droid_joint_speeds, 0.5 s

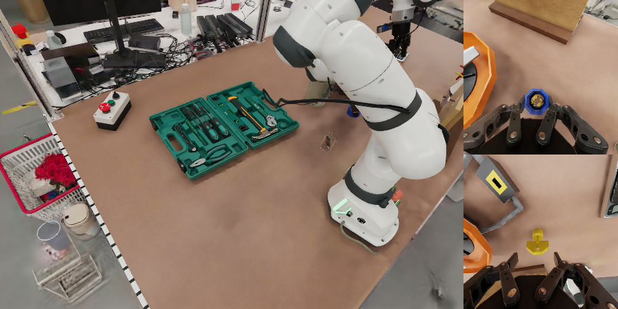R joints -13 8 36 -138 9 119 23, 327 -327 117, -46 3 -89, -9 -100 1, 83. L joints 32 54 -69 -141 46 146 69, 251 134 54, -36 -29 -89, -63 78 0, 55. Camera -51 1145 757, 46 -46 -76, -63 -77 8

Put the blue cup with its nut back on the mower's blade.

[0.00, 0.00, 0.00, 0.00, 0.00, 0.00, 0.00, 0.06, 0.05, -0.01, -0.08, -0.01, -0.04, -0.04, 0.00, 0.84]
